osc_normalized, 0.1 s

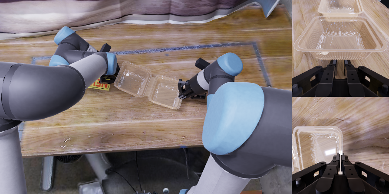R 490 -146 52, 16 40 -90, -34 -84 -43, 3. L 591 105 41, -27 -65 -71, -93 37 1, 13. Camera -18 32 965, 49 -3 -87, -7 -100 -1

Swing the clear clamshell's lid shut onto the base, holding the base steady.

[-0.004, 0.001, -0.007, -0.022, 0.008, -0.001, 1.00, -0.004, -0.011, 0.102, 0.000, 0.000, 0.000, 0.69]
